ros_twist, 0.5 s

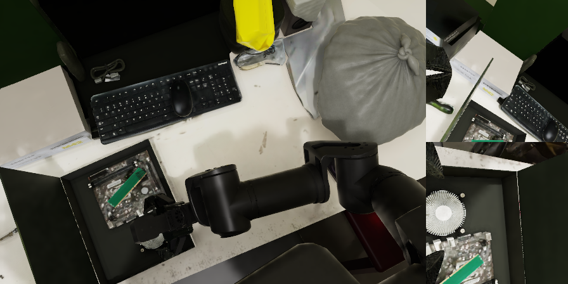R 261 157 118, 9 57 -82, 99 -16 0, 95. L 419 404 363, 62 -25 -74, -74 -50 -45, 0. Camera 198 3 1117, 19 -10 -98, -47 -88 0

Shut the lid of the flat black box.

right_twist: {linear: {x: 0.003, y: -0.165, z: 0.028}, angular: {x: 0.00, y: 0.00, z: 0.00}}
right_gripper: {position: 0.095}
left_twist: {linear: {x: -0.007, y: -0.127, z: -0.095}, angular: {x: 0.00, y: 0.04, z: 0.00}}
left_gripper: {position: 0.000}
